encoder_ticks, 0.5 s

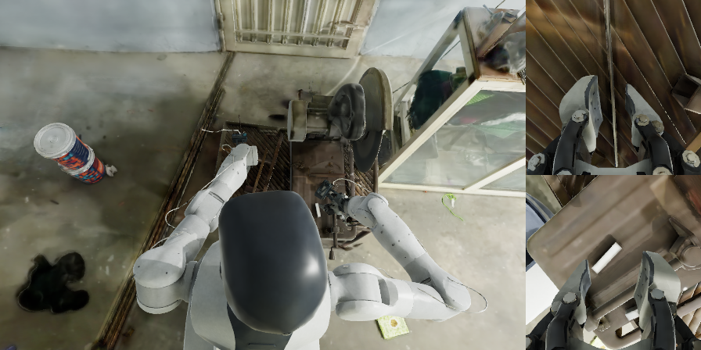R joints -104 -16 79 -119 -32 -21 44, 347 -242 149, 34 48 -81, 82 -57 0, 46. L joints 42 -102 -61 -20 60 27 -45, 566 102 11, 34 6 -94, 17 -98 0, 23. Camera -25 8 1343, 37 0 -93, 6 -100 2
862,1870,2951,689,1679,1809,2547,46,2527,885,1357,1825,2725,2351,1531,23

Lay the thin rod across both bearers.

862,1870,2951,689,1679,1809,2547,47,2532,887,1358,1817,2726,2352,1529,0
